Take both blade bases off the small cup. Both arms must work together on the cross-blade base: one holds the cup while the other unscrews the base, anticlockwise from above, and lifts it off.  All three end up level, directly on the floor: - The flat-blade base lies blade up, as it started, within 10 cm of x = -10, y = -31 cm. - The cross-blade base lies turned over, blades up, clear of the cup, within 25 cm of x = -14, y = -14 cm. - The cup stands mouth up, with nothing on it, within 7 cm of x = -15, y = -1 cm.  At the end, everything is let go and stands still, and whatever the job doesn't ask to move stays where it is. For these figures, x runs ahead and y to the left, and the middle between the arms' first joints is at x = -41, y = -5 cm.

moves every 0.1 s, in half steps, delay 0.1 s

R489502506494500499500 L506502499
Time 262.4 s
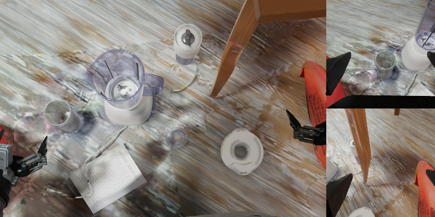C579 R584736301469557576592498539101e610683154 L421741284513560579599499485101e444698139

R475502511490502498500 L513502499502502500500
R449498519486500497500 L524504495502506498500e481468484
R431500524482500496500e586510583 L528506492502508498500e474458480
R435494525487498495500e627462604 L526510492500508500500
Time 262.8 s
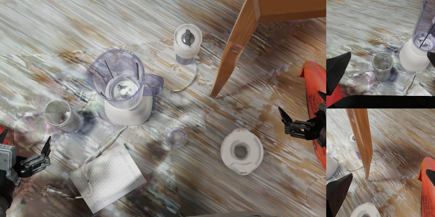C579 R578737304472565571593500536101e617685162 L424741283515558580598499483101e444695138

R433502516485496493500 L532508493502506498500
R431508515485500493500 L539508492504508499500
R425504516487498493500 L543510491504510499500e485466484
R451500510493496496500e552474618 L528506494502506498500e474468490
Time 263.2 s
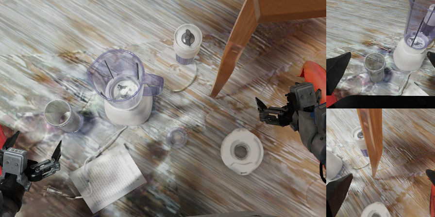C579 R565738308476573564594500535101e640679189 L431742282519556581597500477101e443691135

R454498512495498497500e537478619 L531510490500506498500
R442504514491502496500 L539508492502510498500
R428500519493500496500 L545508490505512497500
R449498515e486542583 L528506494502506498500
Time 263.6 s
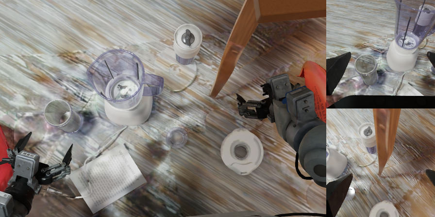C579 R554739310479578559594500534101e645681214 L438743281525554581596500471101e440686133

R449496515498500500500e478540581 L526512492500504498500e489482495
R444502514495504497500 L539508492504508499500e485480495
R422500518494502499500 L548512488502512498500
R452500514e469526577 L528510492500506498500
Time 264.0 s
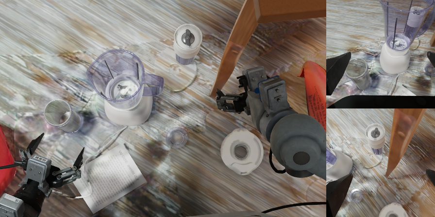C579 R543739313481581556595500532101e638694231 L445744279529551581594500466101e439683132

R455500517498500500500e464522568 L528508494502506498500
R445504518497502497500 L539510492504510499500
R425502522496502499500 L545512490502510498500
R454502514e462510559 L526510492502506498500
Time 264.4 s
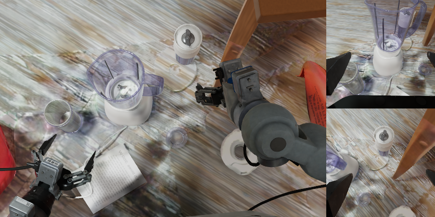C579 R532739316483582554595500531101e628703247 L452746278534549580592500461101e439682132

R460506522500502500500e482476574 L528508496502506498500e485494501
R452508532500504498500 L538514494502508498500e483498504
R439510536498504500500 L546514494503510497500
R466506523e482446582 L526512495
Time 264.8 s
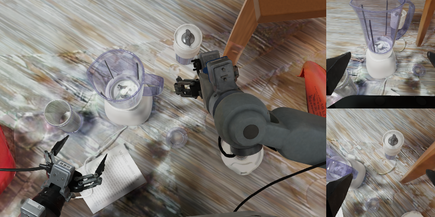C579 R521740321483583554596501528101e619702263 L458748277539547579590500456101e437682132

R474510533500504498500e478458563 L527510500502506498493
R466514550501506496500 L538514502504508499493
R455518556500508498500 L545516502502508498495
R469522559500508500500e459486544 L543518501502508498500
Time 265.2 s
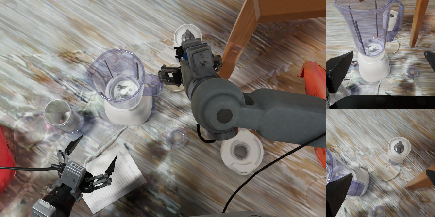C579 R513742328486583554597500525101e612696276 L465750277543545578587500451095e436684134

R480528563500508500500e472474543 L542516503503508497500
R486528571502510498500 L542520503503508497500
R491518541500506498500 L526512504
R500526537500506498500 L526512502502506498495
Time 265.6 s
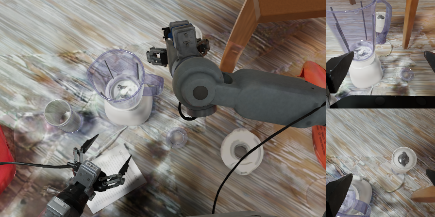C579 R508747340488582555598500520101e605695283 L473753278548543577585500447095e436688136

R501538549502508500500e488486518 L536514504502508498495
R504548556502512500500e484488519 L544518504502508498500
R515552551503512497500 L542518503502508498500
R520560539502510498500 L540518503503508497500
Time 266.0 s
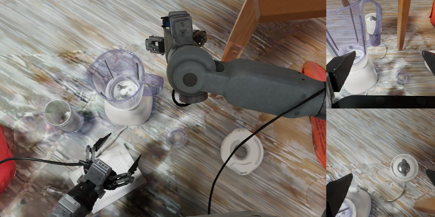C579 R508754350492581558599501514101e603694285 L480756278552541575582500442091e435691138

R524566532502510498500 L538516502503508497500
R516542518500508498500 L524512501
R513538507500506500500 L518508502
R515538507502506500500 L518508502502502500500
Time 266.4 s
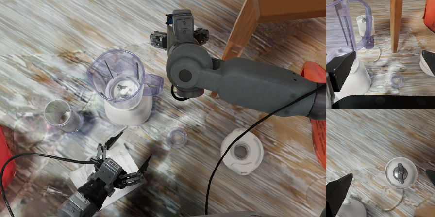C579 R511763356496580560600500508101e601696284 L486759279556539573579500439091e436695140

R520544502500506498500 L518506502
R516534503502504500500 L512506501500502498500
R512528503502504500500 L510504500
R512522501 L508504500500502500500
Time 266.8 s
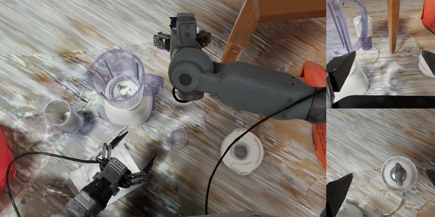C579 R514770357497579561600500504101e601699282 L489760279557538573579500438091e436697141

R508518500 L508504500
R506514499 L506504501500502500500
R508516500500502500500 L506504501
R508514500 L506504499
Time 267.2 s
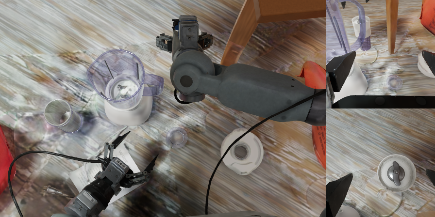C579 R515773357498579561600500503101e601699281 L490760279558538572578500437091e436697141

R507514497500502500500 L506504499500502500500
R506514499 L506502499
R504510499 L504502499
R502504498
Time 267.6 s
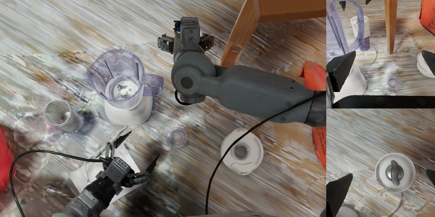C579 R516775357499579561600500502101e602700281 L491760279558538572578500437091e436698142

R502502500
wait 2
R506512501 L511512507
R507522504 L517524514
R513534507 L528540521498502502500
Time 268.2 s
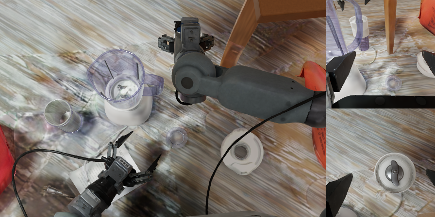C579 R517777357498579562600501502101e602700280 L493762280559538572577500437091e437700143

R514540509 L536554524
R514544509 L539552527498502502500
R511542507 L537554527e499544543
R508538508 L537554529498504502500e494542546
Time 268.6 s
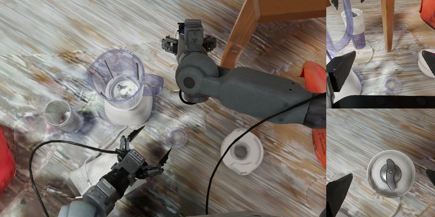C579 R519784359499579562600500502101e601702279 L500772285559540570577500436091e440708149

R507538508 L539558525496506501500
R505526505e490516490 L527538518
R503524505e490518490 L527538516498502502500
R499526506 L532548521e497530540
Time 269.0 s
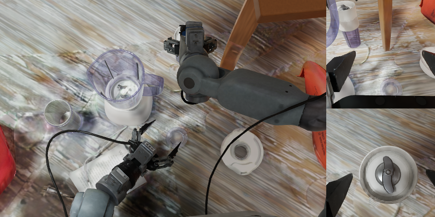C579 R520791361499579562600500502101e600704278 L506781290560542568575500434091e440716157

R501528506 L536548524498502502500e492530545
R503520505 L524534511
R501516504 L518526512
R499516504 L516528512
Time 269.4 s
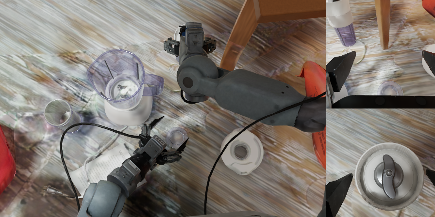C579 R521795362499579561600500502101e598706277 L512789294561543567574500433091e440720164

R500512502 L512520509498500502500e485510523
R500506500500502500460 L503510503e479504514
R498502500500502500460
R498500498500500500460
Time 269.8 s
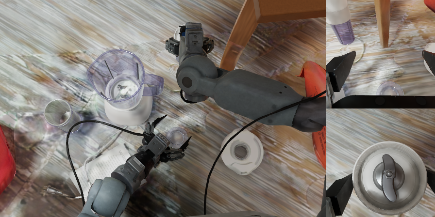C579 R520797363499579562600500501088e597706277 L514792295560544566574500433091e439722167

R500500500500500500460
R500500500500500500460
R500500500500500500460
R500490500
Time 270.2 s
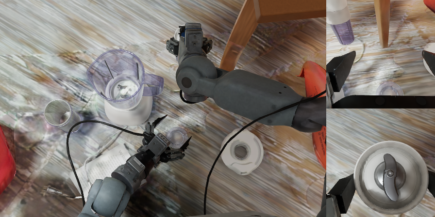C579 R520797362499579562600500501085e597706277 L514792295560544566574500433091e439722167

R500482500
R498478502
R497484503
R497486503 Le480498508
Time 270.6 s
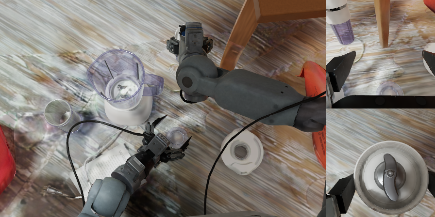C579 R520794362499579561600500501085e598706278 L514792295560544566574500433090e439722167

R500486502 Le477498509
R499482504
R500482502
R499482504
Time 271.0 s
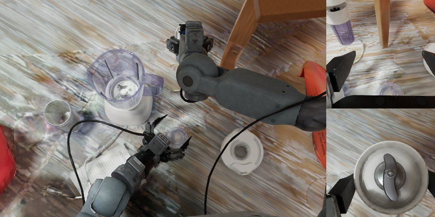C579 R521792362499579561600500501085e599705278 L514792295560544566574500433090e437722168

R497488503
R497494503
R500496502
R500496502
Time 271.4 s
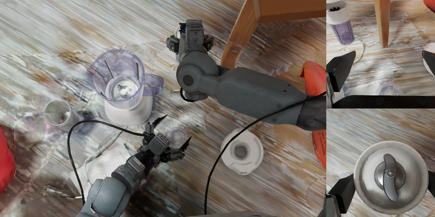C579 R521791362499579561600500501085e599705278 L514792295560544566574500433090e437722168

R500496502
R500496502
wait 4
R493488494 L502502502
R486476489 L503504507
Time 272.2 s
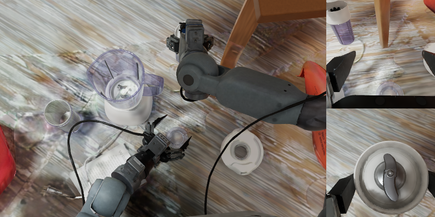C579 R521790362499579561600500501085e599704278 L514792295560544566574500433090e436722169

R474456480 L504510511
R469442475 L505516513
R466444476 L506516511498502502500e493510523
R471444475e495506497 L507518514e492510527
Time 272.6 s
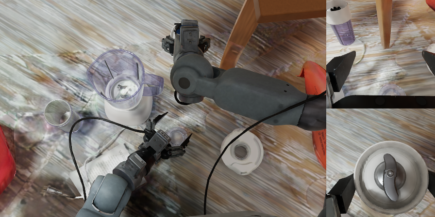C579 R517782358500579561600500500085e599704279 L515794298560544566574500433090e437724171

R474440470e495508495 L508518520
R473436465 L510522521
R480462477 L506514511
R486460479 L505518513500502502500
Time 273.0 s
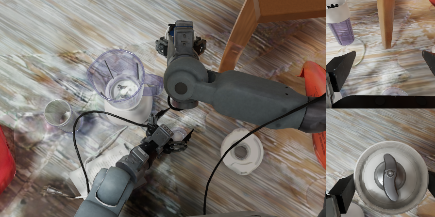C579 R513770353500579561600500501085e599704279 L516797301560545566574500432090e437726176

R495448468 L510522521e497514534
R487434464 L512524529498502502500e497516540
R490460479 L507518514
R500466473 L507518516
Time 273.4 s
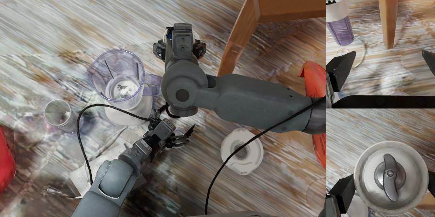C579 R511760347500579561600500501085e600703279 L518801306561546565573500431090e437728182

R511458457500498500490 L512524519
R506450452500496500490 L512526527
R514466446500492500490e538466504 L512528527498498502500e504512538
R527478443502490500490e551476485 L514530528498496502500e503512540
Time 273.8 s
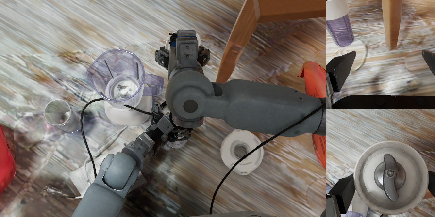C579 R514752339499579561600500502085e604699280 L520805311560546565573500432090e440731187

R528492439500492500490 L515524524
R527512444500492500490 L514524521500496502500
R534528450500492500490e550494460 L513522525500492502500
R538540447498492500490 L516520522498494502500e510508529
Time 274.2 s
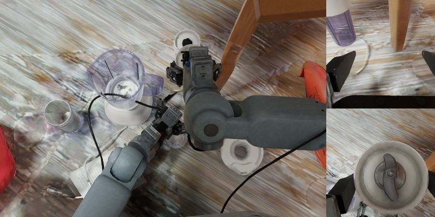C579 R520752329496578562600500508085e614694276 L522810316558547567576500435090e442733194

R536546451498494502490 L512518521498492502500e504506530
R536552457498496502490 L510516521500492502500
R538556459498496500490 L515516516500492500500
R523536472 L508510508
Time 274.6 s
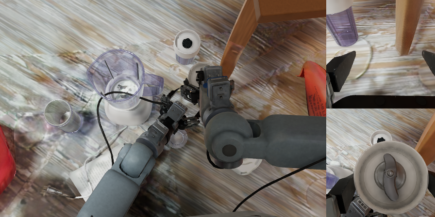C579 R528761321493578562599500511085e623693267 L525812321553548570580500439090e444734198

R522538476 L505508505498494500500e495502515
R529548478500496500490 L504506511500488500500e497502516
R544564469 L510506510500490502500
R527542479 L510506502
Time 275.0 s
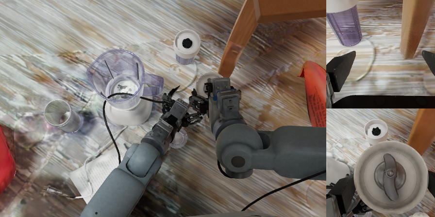C579 R534769316491578562599500514085e628692261 L525814323548548573584500445090e446735200

R526542483e515504470 L503502505500492500500
R532550485e518502463 L499502506500488500500e498500508
R548564478 L503502503500488498500e495500511
R528540486
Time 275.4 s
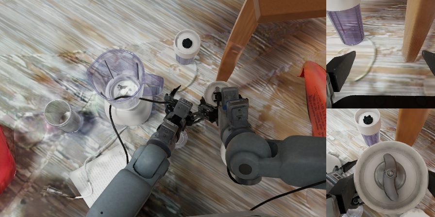C579 R540778313491578561599500514085e632692255 L526814325543548577587500451090e448735201

R529542488 L500502500500494500500
R532552493500502500490 L495500503500490500500
R550568487 L495502503498488500500e501500506
R531542490 L494502501498492500500e489500514
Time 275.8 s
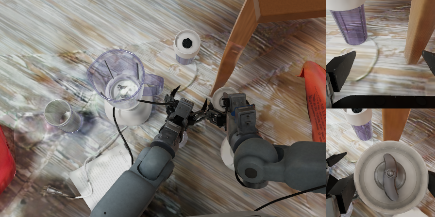C579 R546787311492579561599500513085e634691252 L525814325538548579590500457090e448735201

R532542495498502500490e507504479 L496500501500494502500
R535550500500502502490e505508477 L493502505502490500500
R551564499500504498490 L495500505500488498500
R533540499 L492506500500492500500e491500512
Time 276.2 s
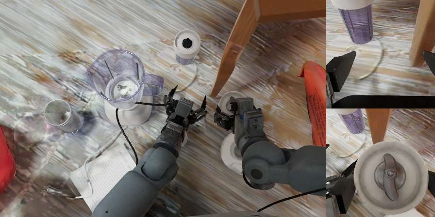C579 R553797311492579561599501512085e635692248 L524814326532548582593500463090e448735203

R530540503498504498490 L489506506500492500500e487500520
R535550508 L490506510500492502500
R549562511500504500490 L491504512500488500500
R534540505 L494504507500492500500
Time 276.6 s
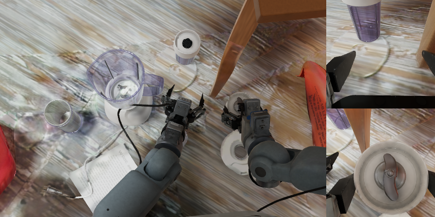C579 R560806312493579561600501510085e635693247 L522815328526548584595500470090e448735205

R531540507498504498490 L489508512500494500500e495500523
R531548515 L485510519500490500500e495500532
R545556520500506498490e491522486 L489506524500492502500
R539556519500506498490e487528485 L497508524500492500500
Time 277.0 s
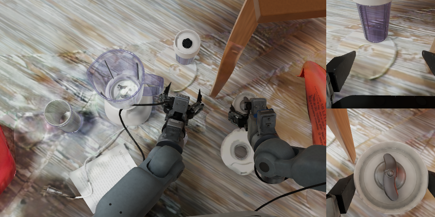C579 R566814315495579561600501507085e634695247 L519816331521548585597500476090e449736209

R526554512 L494508525500492500500
R522546511 L491510523500494500500e501500531
R517528506 L490506516e490498528
R508522502 L497504512
